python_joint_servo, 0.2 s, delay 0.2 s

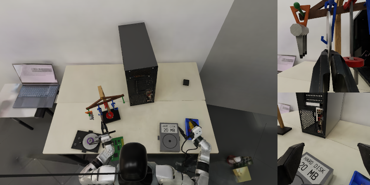R joints 17 -63 -28 4 63 -1 51, 280 -297 186, 85 52 -8, 52 -85 4, 81. L joints -6 48 -32 -21 -12 -24 63, 294 204 201, 86 26 45, 30 -96 -1, 3. Camera -83 -37 1147, 53 2 -85, -1 -100 -3
right.servo_j([0.293, -1.102, -0.490, 0.071, 1.105, -0.012, 0.896])
right.gripper.move(0.081)
left.servo_j([-0.110, 0.841, -0.552, -0.363, -0.218, -0.420, 1.100])
left.gripper.move(0.003)

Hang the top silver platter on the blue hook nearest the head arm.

left.servo_j([-0.103, 0.790, -0.547, -0.309, -0.177, -0.451, 1.086])
left.gripper.move(0.000)
